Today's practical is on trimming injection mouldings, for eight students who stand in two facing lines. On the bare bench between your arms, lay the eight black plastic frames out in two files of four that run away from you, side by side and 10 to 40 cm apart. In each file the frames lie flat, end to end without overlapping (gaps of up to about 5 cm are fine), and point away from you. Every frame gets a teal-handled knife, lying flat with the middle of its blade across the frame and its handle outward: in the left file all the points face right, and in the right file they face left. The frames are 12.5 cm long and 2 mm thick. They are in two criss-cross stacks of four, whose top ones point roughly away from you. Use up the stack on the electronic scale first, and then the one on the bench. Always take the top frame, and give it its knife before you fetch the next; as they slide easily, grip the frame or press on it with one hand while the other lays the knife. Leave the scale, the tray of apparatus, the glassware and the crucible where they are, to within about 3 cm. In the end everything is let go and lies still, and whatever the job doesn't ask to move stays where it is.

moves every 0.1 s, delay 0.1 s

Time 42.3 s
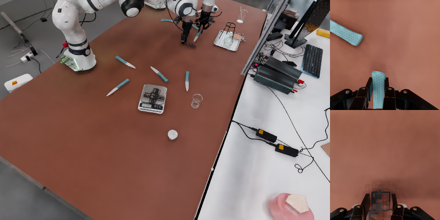C554 R550711572499600499545501589040e453607511 L588707609498600502589503454023e528564677

hold
hold
hold
hold
R501500502
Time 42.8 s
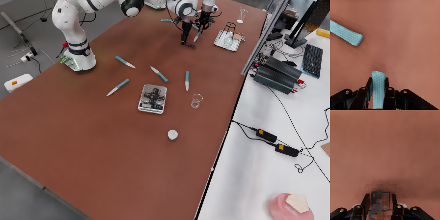C554 R550711571499600499546501589040e453607511 L588707609497600502589503454023e528564677

R504503501500501499490 L498501494
R507507499500502499490 L495502489
R509509499 L490504478
R510511498500504499490 L486506468
R511511500500504499490 L485508463
R511511501501504499490 L486510463
R511511503501504499490 L488512467502497500490
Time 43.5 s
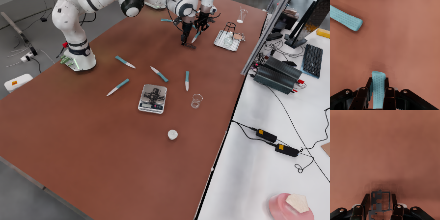C554 R550712570499600499546502589040e453607510 L583706602497600500588502453023e528565675

R510510504501503499490 L493511477502497500490
R510509504501503499490 L496512482502497500490
R509509504500503499490 L498513486502497500490
R509508505500503499490 L498513488502497500490
R509508505 L498513488502497500490
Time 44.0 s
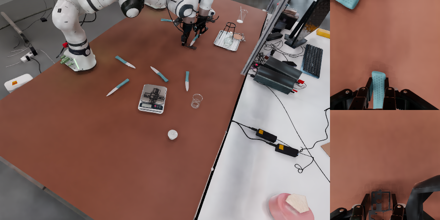C554 R551712569499600499547501588040e454608511 L580709595497600500588502453023e527568671

R509507504 L497513488502497500490
R509502502 L497512487502498500490
R508500500 L497512487502498500490
R507500499 L498511489502498500490
R505500498 L499509491502497500490
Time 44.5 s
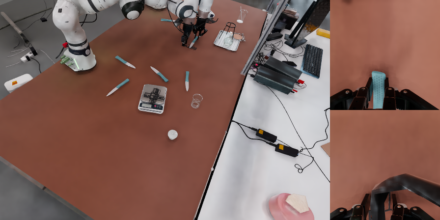C554 R552714571499600499548501588040e454612512 L579712592497600500588503453023e528571669

R503500497 L499507494502497500490
R501500497 L500505495502497500490
R500500497 L499505496502498499490
R499499497 L499504496502498499490
R499499498 L500504496
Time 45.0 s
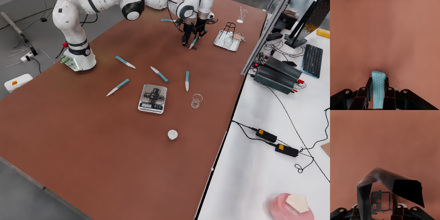C554 R553714571499600500549501587040e454613513 L579713591497600500589503454023e528572668

R499500498 L501504498
R499499498 L503503500
R499499498 L503502502
R499500498 L503502503
R499500498 L502502503
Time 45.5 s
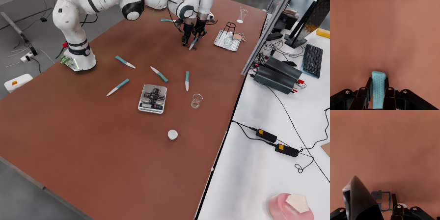C554 R553714571499600500549501587040e454613513 L578713590497600501589503455023e527573667

R499499498 L502502503
R499499498 L502502503
R499499498 L501502503
R499499498 L501502503
R499500498 L501502502
R499500498 L500500502501500500523
R499500498 L500497502500500500523
R499499498 L500497502500500500523
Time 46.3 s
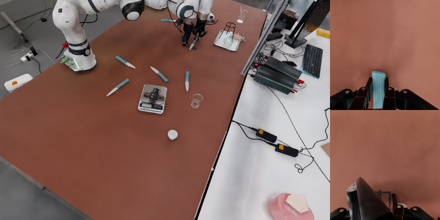C554 R553714571499600500549501587040e454613513 L579713590498600502589503455026e527573667

R499500498 L499496501500500501515
R499500498 L497496500500500501507
R499500498 L497495499
R499500498 L497495499
R498500498 L497495499
R498500498 L497495499
R498500499 L497495499
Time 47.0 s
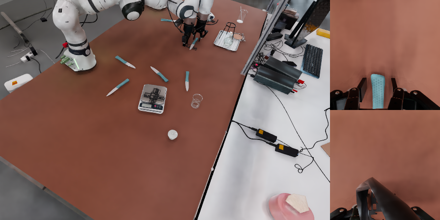C554 R553714571500600499549501587040e454613513 L579714591498600502589503455046e527573667

L497495498
L498495498
L498495498
L498496498
R500500502 L498496499
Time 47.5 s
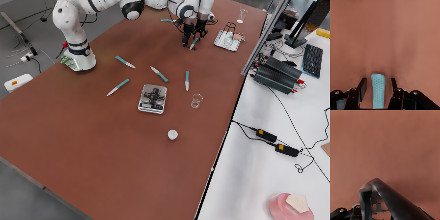C554 R553714570499600498549502587040e454612512 L579713591497600503589504455046e527573667

R500500502 L498498499
R500500502 L498499500
R500500502
R500500502 L499501501
R500500502 L499501502
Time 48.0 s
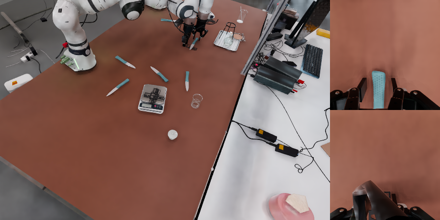C554 R553714570499600498549502587040e454612512 L579712590497600502589503455046e527572667

R500500502 L499501502
R500500502 L499501502
R500500502
R500500502
R500500502
R500500502
R500500502
R500496502501500500526 L501495499
R500492502501500500526 L501492499
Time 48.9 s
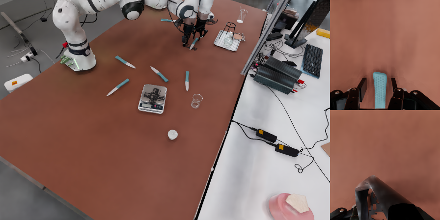C554 R553714570499600498549502587040e454611512 L578712591497600502589504455046e527572668

R497477495501501500526 L497481503499502500500
R496462489501503500519 L492472508499505500500
R492457475501507499509 L489474512500511500500
R488457464501510499500 L488479515500516500500
R483464458501511500500 L488486516500520499500
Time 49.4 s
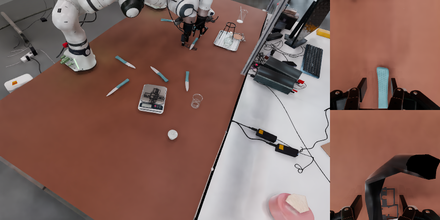C554 R552710566499600499553502585066e453606509 L577706591497600500588503452046e525568671

R479473454501512500500 L489493517500521499500
R477478454501512500500 L491496516500522499500
R476481457501512500500 L493498514499522499500
R476482458501512500500 L494498513498523498500
R478481458501512499500 L495498512498523498500
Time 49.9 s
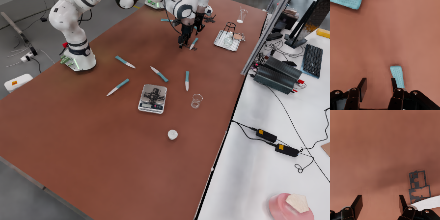C554 R546705549498600499565502576065e450590496 L572703596496600502575504433046e524563675

R480481459501512499500 L494498512498522498500
R481481459501513498500 L494498511498522498500
R482480459501513498500 L494498511497522498500
R484480459501512498500 L495499511497522498500
R485480459500512498500 L495499511497523498500
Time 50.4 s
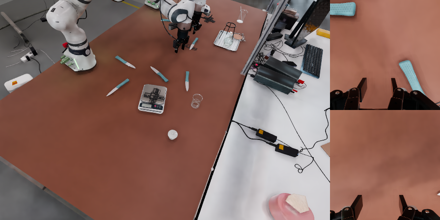C554 R537705532497600499576503565065e445579487 L567703600496600501556503418046e523561679

R486480459500512497500 L495499511498523498500
R488480460500512497500 L495499511498522499500
R488480459500512497500 L495498510498522499500
R489479459500512497500 L495498510497522499500
R490479460500512497500 L495498510497522498500
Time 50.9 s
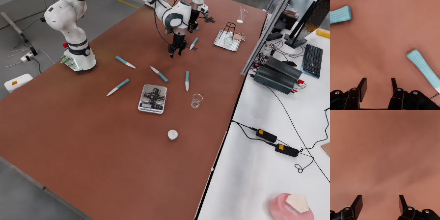C554 R529704515497600499585503552065e438571481 L563703605495600501535502406046e523558682

R491479460500512497500 L495498510497522498500
R491480460500512497500 L495499511497523498500
R492480461500512497500 L495498510498522499500
R493480461500512496500 L495498510498522499500
R494480460500512496500 L495498510498522499500
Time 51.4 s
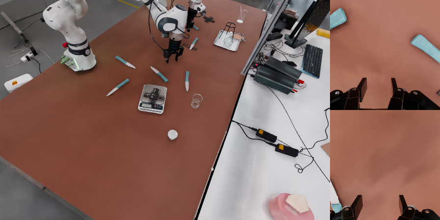C554 R521703496496600500593504536065e430565476 L559703610494600500509501400046e522556686

R494480461500511496500 L495498509497522499500
R495480461500511496500 L495498509497522499500
R495479460500511496500 L496498509497522499500
R496479461500511497500 L496498509498522499500
R496480460500511497500 L496498509498522499500
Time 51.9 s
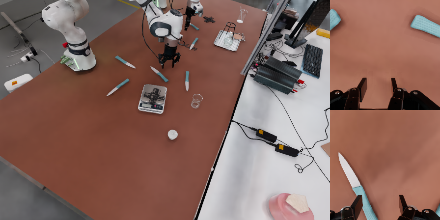C554 R514702481496600500598504522065e425561473 L555704614492600500487499401046e522554688

R497480460500511496500 L495498509498522499500
R498480461500511496500 L495498509497522499500
R498480460500511496500 L495498509497522499500
R498480460499511496500 L495498509497522499500
R499480460499510496500 L496498508498522499500
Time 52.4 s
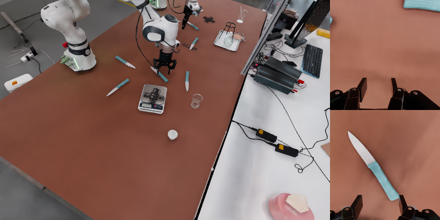C554 R506701464496600501600504505065e419558470 L551704618491600501464498407046e521553691

R499481459499510496500 L496497508498522499500
R499481459499510497500 L496497508498522499500
R500481459500510497500 L495497508498522500500
R501481458500510496500 L495497508498522500500
R501481458500510496500 L495497508498522500500
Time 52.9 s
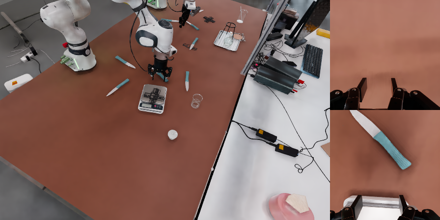C554 R499700448496600501599504489065e415556467 L547704622490599503442497418046e520552693

R501481457499509496500 L495497508498522500500
R501481457499507497500 L495497509498523500500
R501481456499506497500 L494497509498523499500
R503482461499503497500 L496497508498522499500
R505482465500500497500 L494497509499524499500
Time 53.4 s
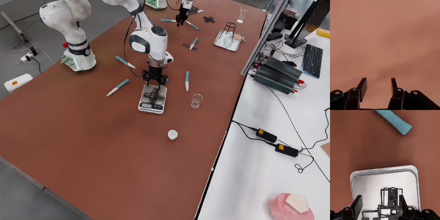C554 R492699431496600501596504474065e412555464 L543704627489599505424495435046e518550695

R507482468500498497500 L493497510499527500500
R510482474500496497500 L491497512499529500500
R513482477500496497500 L490497513499530501500
R517482484500495497500 L490496514499531501500
R519482488500495497500 L490496515499531501500
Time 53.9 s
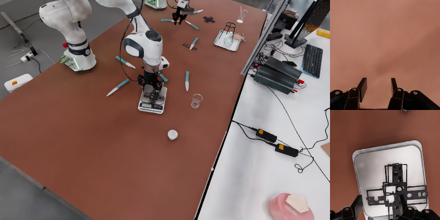C554 R487699422496600501595504470065e410555462 L538704632489599508408493461046e516549697

R521483492500495497500 L490495515500531500500
R521483493500495497500 L490495515500531500500
R521483494500495497500 L490495514500532500500
R521483494500495497500 L490495514500532500500
R521483494500495497500 L490495514500532500500
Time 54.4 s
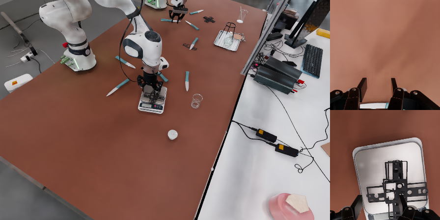C554 R487699421497600501596503471065e409555462 L532705639491599512400491496046e513548699

R521483494500495497500 L490495513500531500500
R519485495500496498500 L489494513500531500500
R513489498500497499500 L489494512500532500500
R507495502 L489494512500532500500
R502500504 L489494511500532499500
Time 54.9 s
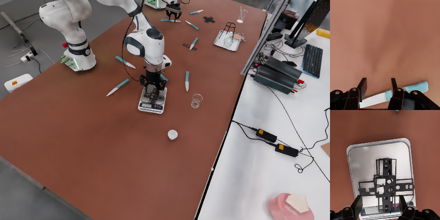C554 R492694418500600500597500474065e409555462 L527705646494598517406489531046e509546702

R499502504 L488494511500532499500
R498502502 L487494510500532499500
R498502500 L486494509499532499500
R498502500 L486495508499532499500
R499502500 L486495507499533499500
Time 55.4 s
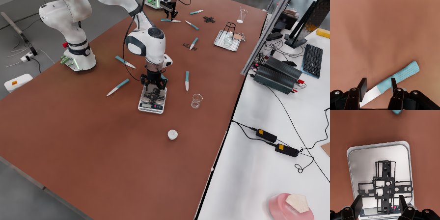C554 R492694419499600500597501475065e409555462 L522705653500598520423487562046e504545706

R499502500 L487495507499533499500
R499502500 L487494506499532499500
R499502499 L488494504498530499500
R499502499 L491494501498525499500
L492494499497520498500
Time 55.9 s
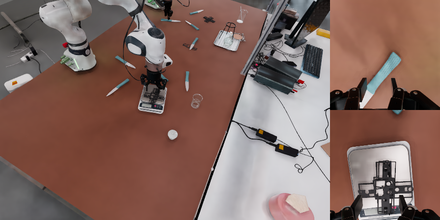C554 R492694419499600500597501475065e409555462 L516705660506597521448485584046e499544710

L493494497497517498500
L493494496497515499500
L493494495497514499500
L493494494497511499500
L492495494497508499500
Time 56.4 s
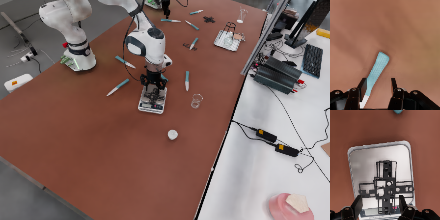C554 R492694419499600501597501475065e409555462 L514705663510597520461485591046e496543713

L493495492497506500500
L495495490497505500500
L496495489497504500500
L496495488497504501500
L496495487497504501500
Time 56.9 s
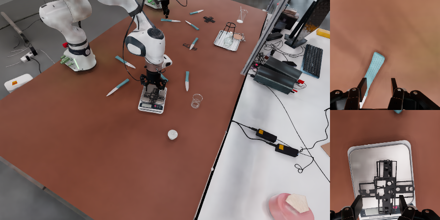C554 R492694419499600501597501475065e409555462 L514705665512597520464485592046e494543715

L495495487497504501500
L496496489498503500500
L498497492
L499498494
L500499496
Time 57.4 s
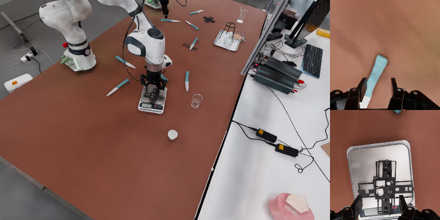C554 R492694419499600500597501475065e410555462 L512704662513598517467488594046e493543716

L500500498
hold
hold
hold
hold
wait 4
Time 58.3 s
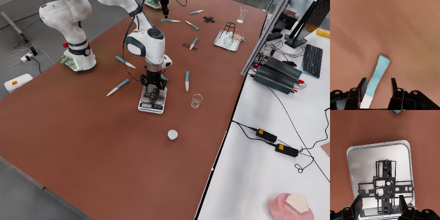C554 R492694419499600500597501475065e410555462 L512704661512598517467488594046e493543716

hold
hold
hold
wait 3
R503503507 L500503500500508500500
R506506514 L499507500500515500500
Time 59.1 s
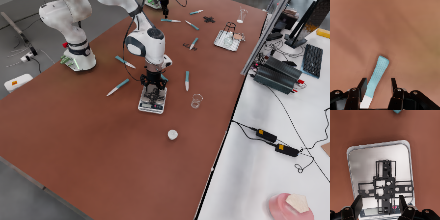C554 R492694419499600500597501475065e410555462 L512704661512598518467487594046e494543715

R508512519 L498511500500521500500
R508516520500498500500 L496513499499522501500
R505514516 L496512499498517501500
R502515510 L496513500498518501500
R501514506 L496513500498519501500
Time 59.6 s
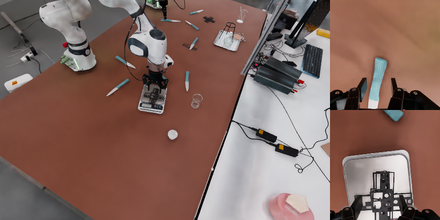C554 R495698424500600501597501475065e412556461 L512706661516597516489486598046e496544712

R500511503 L496511501498516502500
R500510503 L494512501498510502500
R500509502 L493512501497506502500
R500507502 L494510500497503502500
R499507501 L492509499497500502500
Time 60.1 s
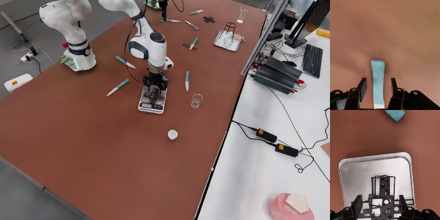C554 R495702425500600502597500475065e414558460 L513709662519597514505485599046e499544708

R499507501 L491509498497499502500
R499506500 L491508497497499502500
R499505500 L490508496497499502500
R499504499 L490507496497498502500
R499502499 L490507496497498502500
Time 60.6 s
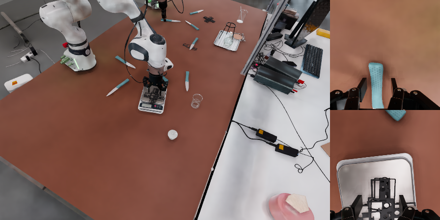C554 R495704426500600502597500475065e414559459 L512712662520597514506485599046e502545705

L491505496497498502500
L491504497497499503500
L491504497498499503500
L491504497498498503500
L491504497498498503500
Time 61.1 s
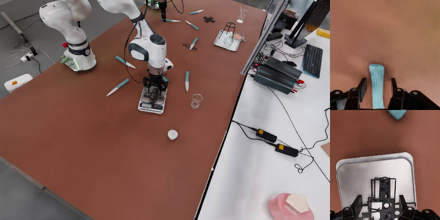C554 R495704425500600501597501476065e415559459 L512712662520597513506485599046e503545704

L491504497498498503500
L491504497498499503500
L491504497498499503500
L491504497498499503500
L491504497498499503500
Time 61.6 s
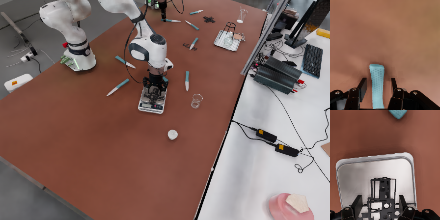C554 R495705425499600501597501476065e415559459 L512712662521597513506486599046e503545704

L491504497498499503500
L491504497498499504500
L491504497498499504500
R500499500500500500460 L491504497498499504460
R500500500500500500460 L500500500500500500460
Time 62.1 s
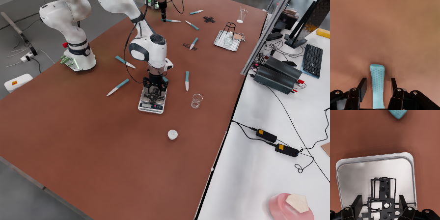C554 R495705425499600501597501476064e415559460 L512712662520597513506486599044e504545703

R500500500500500500460 L500500500500500500460
R499501501500500500460 L500500503500500500467
R499503501500500500460 L500500503500500500476
R499503501500500500460 L500500503500500500476
R499502501500500500460 L500500503500500500476
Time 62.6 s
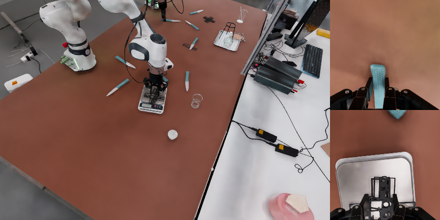C554 R495704425500600500597500476044e415559460 L512712661520597512506486599023e504545703

R499502501 L500500503
R499502501 L500500503
R499502501 L500500503
R499502501 L500500503
R499502501 L500500503
R499502501 L500500503
R499502501 L500500503
R499502501 L500500503
R499502501 L500500503
R499502501 L500500503
R499502501 L500500503
R499502501
R499502501
R499502501
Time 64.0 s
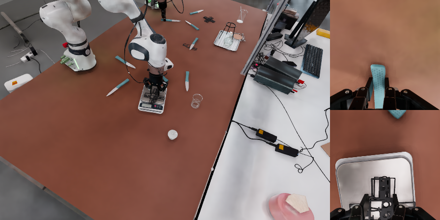C554 R495704425500600500597500476044e415559460 L512712662520597512505486599023e503545704

R499502501
R499502501
R499502501
R499502501
R499502501
R499502501
R499498501 L500497496
R499494501 L501494494
R500485505 L503487487
R500477509 L505479480
R503472522501496501490 L506477478499494498490
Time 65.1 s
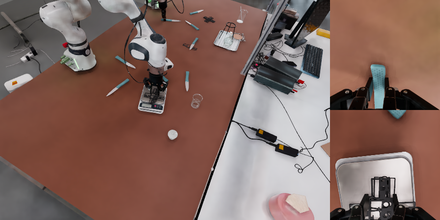C554 R495704425500600500597500476044e415558460 L512712661518597513504486599023e503545704

R505469534501493501490 L507478478499487497490
R506472545501490501490 L506481480500481497490
R505477550501489501490 L504484482501478498490
R504482551501488501490 L503487483501475498490
R503486550501487501490 L502489484501474498490
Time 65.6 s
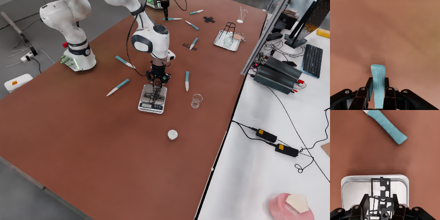C554 R499699438500600500599500485044e413556465 L516707657516598515485487598023e499544708

R504488548501487501490 L502490484501473499490
R505489547500486501490 L503491484501472500490
R506489545500486500490 L503493484502471500490
R507490544499485500490 L504494485502471501490
R507490543499485500490 L503496485502471501490
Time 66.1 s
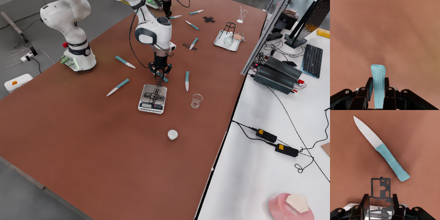C554 R501699457499600501600501500044e414555470 L518704654512597519454489588023e500544708

R508490543499485499490 L503497485502471502490
R509490543499485499490 L502498485502471502490
R510491543499485499490 L502498485502471502490
R511492543499485499490 L502498485502471502490
R512493544500485499490 L502498485502471502490
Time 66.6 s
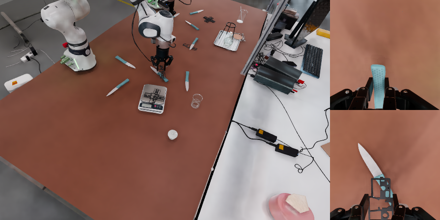C554 R503699475499600501599501517044e416555474 L521703651505598521427490567023e503545706

R512494545500486500490 L502498485502471503490
R514496545500486500490 L502499484502471503490
R515497545500486500490 L503499484502471503490
R517497545500486500490 L503499484502471503490
R519497546500487500490 L502499485502471503490
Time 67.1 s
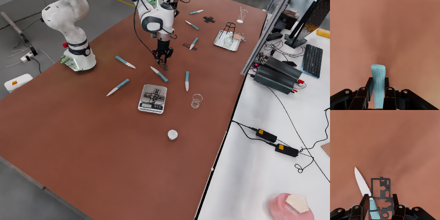C554 R505699493499600500594501534044e418555479 L525703649498598521408490538023e506545704

R520497546500487500490 L502499485502471503490
R520498547500487501490 L502499485502471503490
R519498547500488501490 L502499485502471503490
R519498547500488502490 L502499485502471503490
R519497546500488502490 L502499484502471503490
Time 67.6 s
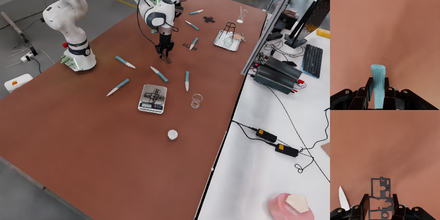C554 R509700510500600500587500549044e423558482 L528703646491598518401490505023e509546703

R519497546500488502490 L502499484501471503490
R520497546500488501490 L503500483501471503490
R520498547500487501490 L503500483501471503490
R520498547500487501490 L504500482501471503490
R520498548500487502490 L504500481500471503490
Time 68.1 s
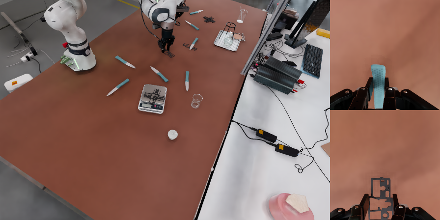C554 R512701528500600500578500562044e429562486 L531703644485598514405489471023e512546702

R520498548500487502490 L504501481500471502490
R521498548500487501490 L505501481499471502490
R521498547500486501490 L505501481499471502490
R520498547500486501490 L505501480499471502490
R520498547500485502490 L505501480499471502490
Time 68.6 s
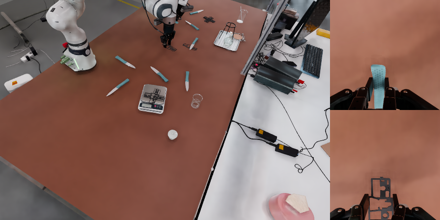C554 R515702546501600500568499573044e435567491 L534703642481598507421489440023e513547702

R521499547500485502490 L505501480499471502490
R522501548500485502490 L506501481499471502490
R522503548500485502490 L506501481499471502490
R521505548500485502490 L506501481500471502490
R521508546500487502490 L506501482500471502490
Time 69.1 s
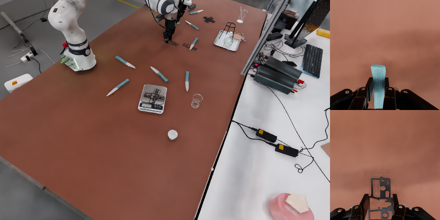C554 R518704563500600500555500583044e441575498 L537704639480598500446488417023e514547702

R521510545500489501490 L506501482499471502490
R521511538500492501490 L506501481499471501490
R520511532500495501490 L506502482499471501490
R519509523499497501490 L506502483500471501490
R519507517 L505502485500471502490
